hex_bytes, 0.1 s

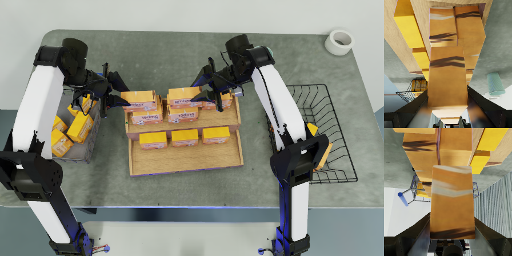R 21 656 425, -79 61 -7, 12 3 -99, 33. L -167 658 406, 65 75 8, -8 -3 100, 33. Camera 883, 3 90 43, 100 -3 0

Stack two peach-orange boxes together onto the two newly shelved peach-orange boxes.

7F97FA80D7FE7FC813C797F680180F7FC7FA7F3C7A
